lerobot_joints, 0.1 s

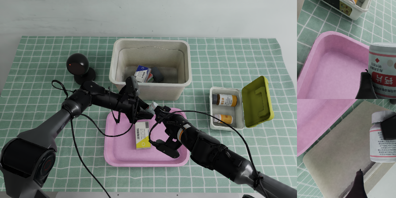R joints 50 75 -52 -40 27 -73, 286 -52 218, 69 38 -61, 19 72 67, 57. L joints -19 104 -72 -67 63 82, 316 0 170, -4 -84 -53, -90 -20 39, 35. Camera 5 -3 862, 46 0 -89, 0 -100 0
{"right_j1.pos": 50.2, "right_j2.pos": 75.1, "right_j3.pos": -52.1, "right_j4.pos": -39.6, "right_j5.pos": 27.1, "right_j6.pos": -72.7, "right_grip.pos": 57, "left_j1.pos": -18.8, "left_j2.pos": 104.0, "left_j3.pos": -71.9, "left_j4.pos": -67.3, "left_j5.pos": 62.7, "left_j6.pos": 81.9, "left_grip.pos": 35}

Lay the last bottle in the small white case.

{"right_j1.pos": 50.4, "right_j2.pos": 75.1, "right_j3.pos": -52.1, "right_j4.pos": -39.7, "right_j5.pos": 27.1, "right_j6.pos": -72.2, "right_grip.pos": 57, "left_j1.pos": -18.6, "left_j2.pos": 105.8, "left_j3.pos": -72.6, "left_j4.pos": -68.2, "left_j5.pos": 64.7, "left_j6.pos": 82.2, "left_grip.pos": 30}
